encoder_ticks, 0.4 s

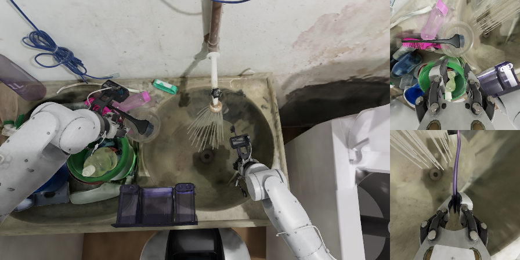R joints -84 -63 66 -106 -69 17 63, 393 -186 -49, 47 11 -88, 21 -98 0, 9. L joints 25 -36 -34 -105 19 13 -77, 467 219 178, 31 -18 -93, -49 -87 0, 34. Camera 239 -2 854, 30 -1 -96, -3 -100 0
1094,1328,2797,844,1266,2242,2767,9,2332,1637,1664,854,2259,2201,1169,34

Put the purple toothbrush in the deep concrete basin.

1172,1249,2757,1010,1247,2249,2770,0,2289,1592,1741,882,2255,2210,1205,34
